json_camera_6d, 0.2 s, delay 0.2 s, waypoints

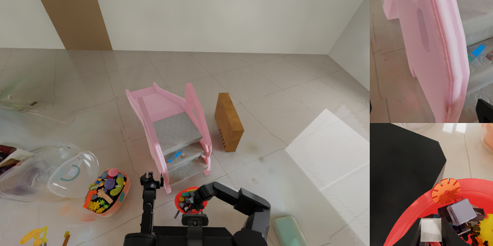R 12 504 1004, -64 70 32, -44 -67 60, 19. L -210 346 1139, -3 -46 89, 100 2 4, 99. Camera 1550, 1 -67 -75
{"right": {"position": [0.012, 0.504, 1.004], "rotation": [-0.629, -0.246, -0.737, -0.435, -0.674, 0.597], "gripper": 0.019}, "left": {"position": [-0.210, 0.346, 1.139], "rotation": [0.036, -0.889, -0.456, 0.999, 0.019, 0.042], "gripper": 0.099}}

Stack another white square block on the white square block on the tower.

{"right": {"position": [0.013, 0.497, 0.996], "rotation": [-0.636, -0.254, -0.728, -0.425, -0.672, 0.606], "gripper": 0.010}, "left": {"position": [-0.210, 0.346, 1.139], "rotation": [0.036, -0.889, -0.456, 0.999, 0.019, 0.042], "gripper": 0.099}}
